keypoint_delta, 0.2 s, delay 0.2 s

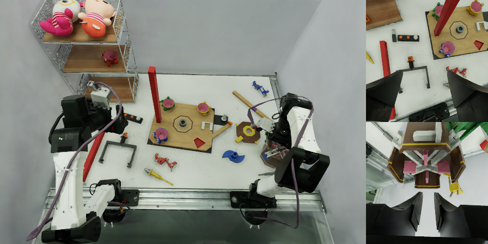R 483 791 362, 23 97 -11, 44 0 90, 21. L -239 658 398, 32 57 76, 94 -10 -32, 86. Camera 953, 2 86 51, 100 -3 0

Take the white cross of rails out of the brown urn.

R502505498500500499499501499 L500500500
